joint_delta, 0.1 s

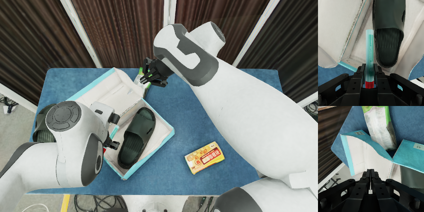R joints 13 32 6 -96 49 124 -24, 622 87 194, -10 67 -74, -59 -64 -50, 1. L joints 28 -22 -40 -159 -22 141 -20, 373 196 171, 3 0 -100, -30 -95 -1, 15. Camera 256 -8 868, 36 4 -93, 9 -100 -1

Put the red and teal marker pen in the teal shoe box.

R497672527720512480485499 L579640419524597596359486
